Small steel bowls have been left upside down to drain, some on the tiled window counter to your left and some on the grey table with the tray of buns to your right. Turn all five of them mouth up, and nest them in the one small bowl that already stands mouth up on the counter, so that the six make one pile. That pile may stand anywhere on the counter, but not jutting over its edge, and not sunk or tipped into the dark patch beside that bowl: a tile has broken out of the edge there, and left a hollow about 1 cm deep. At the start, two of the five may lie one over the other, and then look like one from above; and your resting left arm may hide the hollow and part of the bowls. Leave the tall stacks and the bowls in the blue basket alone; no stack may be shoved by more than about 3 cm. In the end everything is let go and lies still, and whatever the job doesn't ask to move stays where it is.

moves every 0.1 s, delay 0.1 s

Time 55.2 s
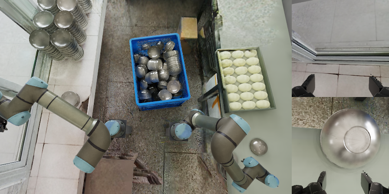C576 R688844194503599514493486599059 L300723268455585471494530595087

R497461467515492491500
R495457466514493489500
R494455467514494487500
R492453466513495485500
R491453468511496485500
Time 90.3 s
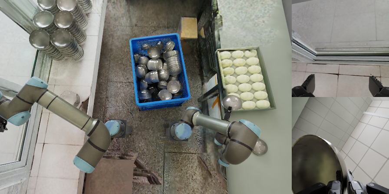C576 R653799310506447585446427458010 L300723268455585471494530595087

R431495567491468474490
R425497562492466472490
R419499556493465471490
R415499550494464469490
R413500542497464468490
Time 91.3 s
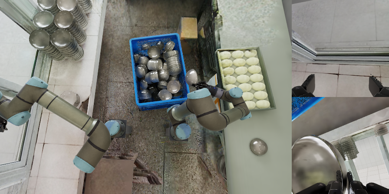C576 R582798352406510532467470411010 L300723268455585471494530595087

R426489505511468470490
R430486502513470472490
R432483499515471474490
R436479497516473476490
R439477494517475478490
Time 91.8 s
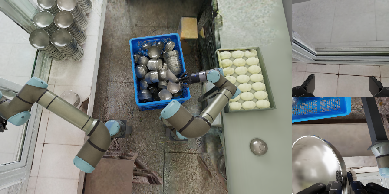C576 R546792353416554490510498401010 L300723268455585471494530595087

R444475492518478481490
R448475490518480484490
R454474488516482487490
R459475487515485489490
R466477488513488491490
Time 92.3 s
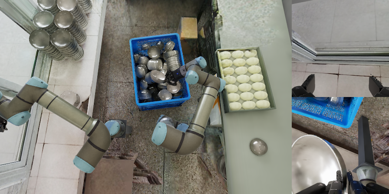C576 R526782349435574484539515409010 L300723268455585471494530595087

R472482490511490494490
R480486492508493496490
R488491495505496498490
R495495498503499499490
R498498500
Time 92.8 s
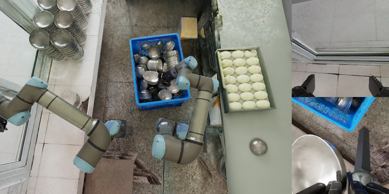C576 R516775345443581488551524418010 L300723268455585471494530595087

hold
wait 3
R498499502500499499490
R492498509501496498490
R482496520504492497490
R469495531506488496490
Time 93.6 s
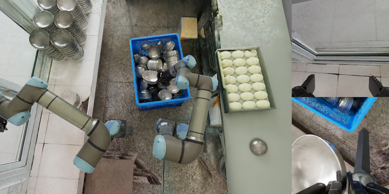C576 R514774347445582487554524420010 L300723268455585471494530595087

R453494540509484495490
R434495545510481495490
R413497546513479496490
R392501541514478497490
R370504531515477498490
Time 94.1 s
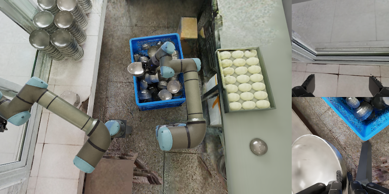C576 R486772365454588487575531441010 L300723268455585471494530595087

R351508516515476500490
R400507505510484501490
R393511491510485502490
R378514475511484503490
R389512475509485503490
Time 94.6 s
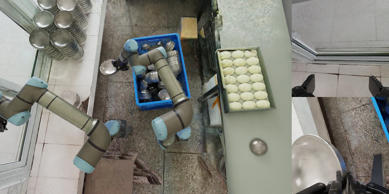C576 R433775369456589492587540473010 L300723268455585471494530595087

R394515462508486504490
R389516448508486505490
R400515451508487505490
R413516446506489505490
R419516439506489505490
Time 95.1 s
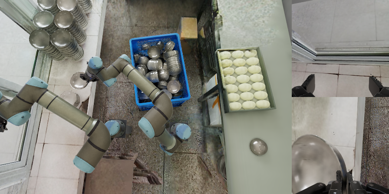C576 R384781349451587493587549499010 L300723268455585471494530595087

R399519418506487507490
R428517433505490505490
R457512457502494503490
R482506481501497501490
R496503497
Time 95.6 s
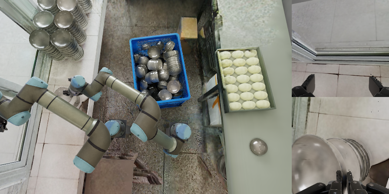C576 R353787323446584492582555515010 L300723268455585471494530595087

hold
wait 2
R499511500
R498530500500500499490
R498539499
R499527499
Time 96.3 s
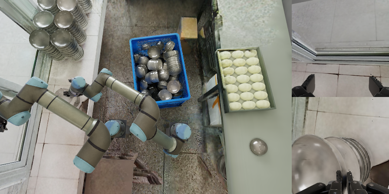C576 R352793322446584491582555515010 L300723268455585471494530595087

R500509498
hold
hold
hold
R501498500500500499535
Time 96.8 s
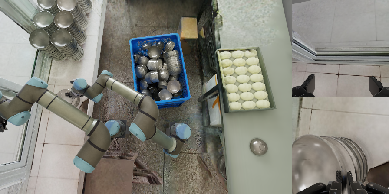C576 R352798322447584491583554515010 L300723268455585471494530595087

R502496500500500499535
R504490501500500499535
R506487501501500500525
R508478502501500500512
R510474502
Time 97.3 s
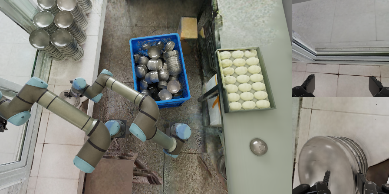C576 R353795322448585491583553515045 L300723268455585471494530595087

R511460502500500500540
R510448502500500501540
R506460502500500501540
R503481501500500501529
R501498500500500500516
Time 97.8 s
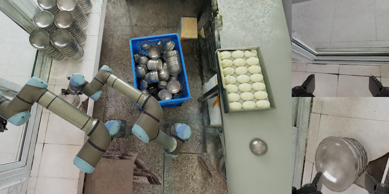C576 R357779323447584491583553515077 L300723268455585471494530595087

hold
R500498501
hold
hold
hold
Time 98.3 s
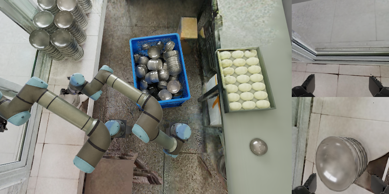C576 R357779323447584491583554515087 L300723268455585471494530595087

hold
R503501504499501500500
R512503515497504498500
R525505532494508497500
R540505549491513495500
R554507562487518495500
